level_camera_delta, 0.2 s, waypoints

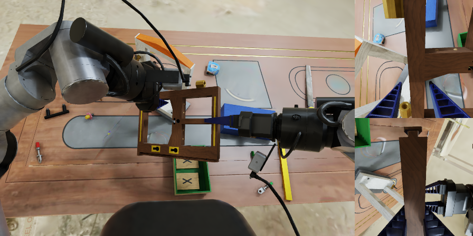R 122 438 204, -83 52 21, -56 -77 -29, 22. L 11 470 301, 57 76 30, 0 37 -93, 45. Camera 723, 8 90 43, 100 -9 0

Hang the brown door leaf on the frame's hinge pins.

R500501501500500500478 L500508500499500501455
